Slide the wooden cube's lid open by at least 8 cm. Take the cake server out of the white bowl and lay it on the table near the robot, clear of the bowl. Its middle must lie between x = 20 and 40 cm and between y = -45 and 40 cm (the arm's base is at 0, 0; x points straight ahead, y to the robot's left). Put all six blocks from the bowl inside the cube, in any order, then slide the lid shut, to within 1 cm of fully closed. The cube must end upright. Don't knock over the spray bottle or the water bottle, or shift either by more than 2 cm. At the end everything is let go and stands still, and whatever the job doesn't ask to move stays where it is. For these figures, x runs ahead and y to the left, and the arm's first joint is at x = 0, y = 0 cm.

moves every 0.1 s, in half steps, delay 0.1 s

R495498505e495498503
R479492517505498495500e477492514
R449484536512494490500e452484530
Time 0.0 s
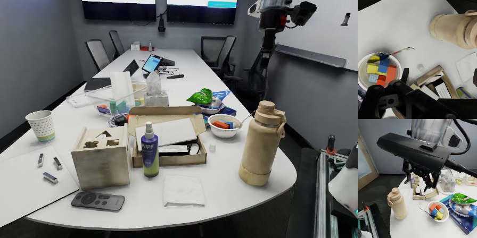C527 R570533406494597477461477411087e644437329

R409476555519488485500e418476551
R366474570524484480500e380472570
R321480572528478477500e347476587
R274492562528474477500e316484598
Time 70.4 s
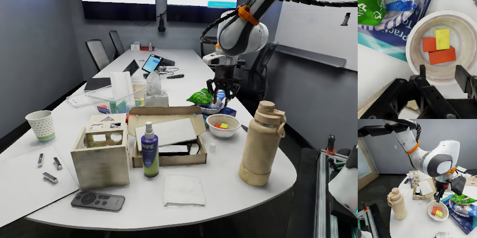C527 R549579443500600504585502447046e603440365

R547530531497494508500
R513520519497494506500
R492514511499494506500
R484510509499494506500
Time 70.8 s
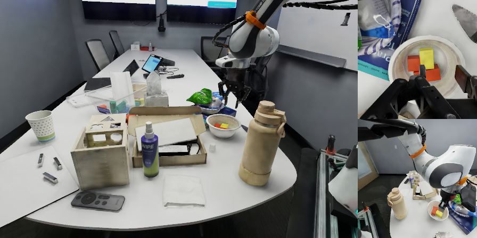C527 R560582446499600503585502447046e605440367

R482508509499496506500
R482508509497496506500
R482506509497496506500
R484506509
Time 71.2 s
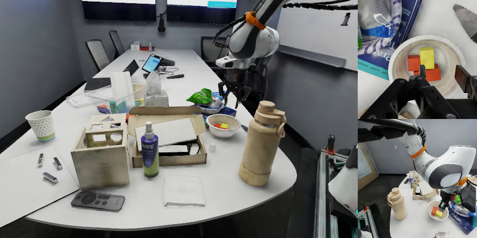C527 R560582446498600502585503448046e605440368

R486504510
R490504508
R495502507
hold
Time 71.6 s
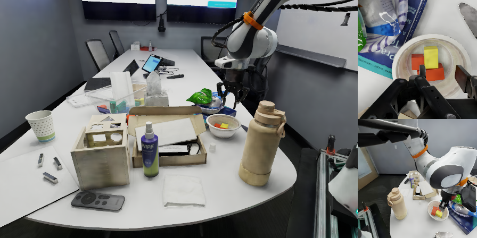C527 R558583447497600502586504449046e604441369

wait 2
R503498496
R503498496
R503498496
R503498496
R503498496
R503498496
R503498496
R501514496500502498500
R500528498498504498500
R498566500497506495500
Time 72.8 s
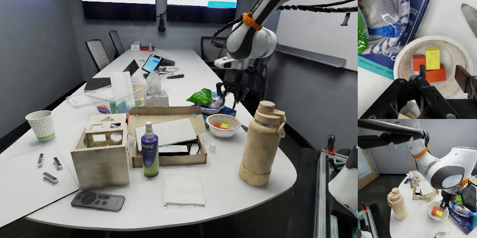C527 R558583448496600501586504449046e604442371

R495598505497510493500
R492608511499510494500
R491608515501508494500
R493592517503504494500
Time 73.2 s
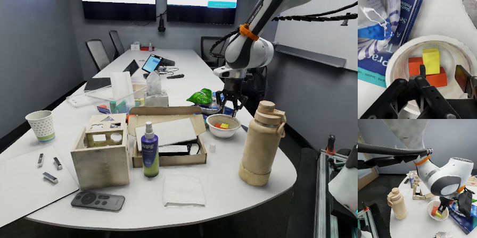C527 R558594446498600498585501447046e602446377

R495576517505502495500
R495560517505502495500
R495552515505502497500
R498536514507502497500
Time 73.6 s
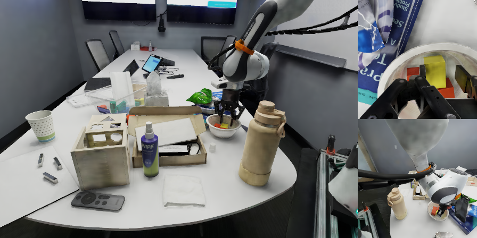C527 R558605446498600497584500446046e598451384

R498522514507502497500
R500512512507502495500
R500508512507500495500
R498506512507500495460
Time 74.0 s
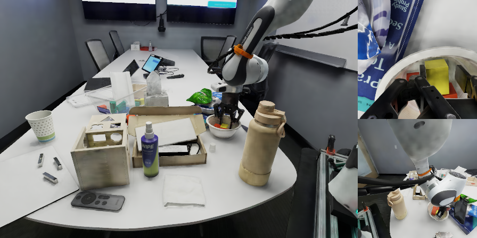C527 R558608446498600497584500445046e597453386

R496506511505500497460
R498506512505502497460
R498506510505502497467
R501506508505502497472
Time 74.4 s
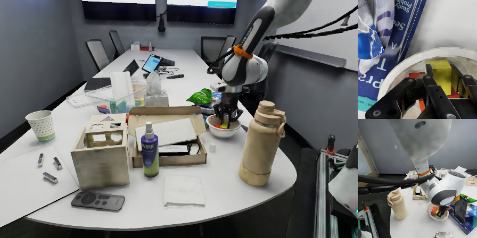C527 R557608447499600498584500445029e597453386

R499506508505500497472
R499506506502500498472
R499506504
R500506502
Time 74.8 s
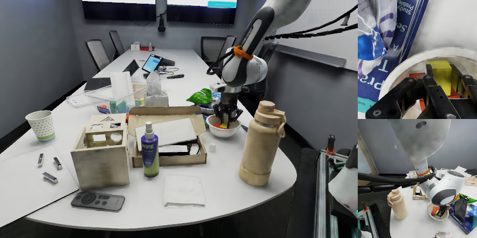C527 R557608447500600500584500445029e596454386

R500506502
R502506502
R502506500
R502506500
R502506500
R502506500
R502506500
R502506500
R502490500
R502476498
R505442497
R505408495
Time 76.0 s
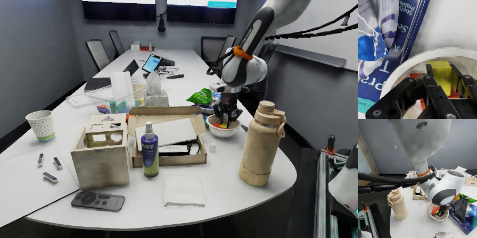C527 R557608448500600500584500445028e596453385

R504354489
R505310481
R483288460
R462284439
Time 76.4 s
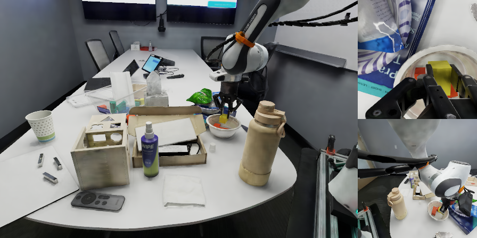C527 R556593450501600502584500445028e599447378

R423322407493502503490
R392362386491502505490
R364416371489502504490
R353454367489502504490
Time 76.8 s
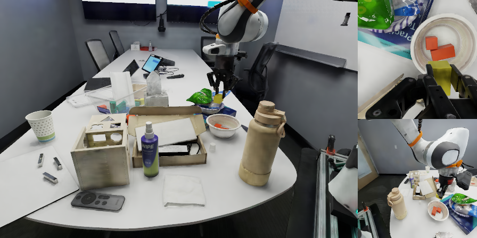C527 R543568442499600502583502445028e603439362

R349476368489502502490
R350486372487502502490
R349490376487502502490
R348492382487502502490
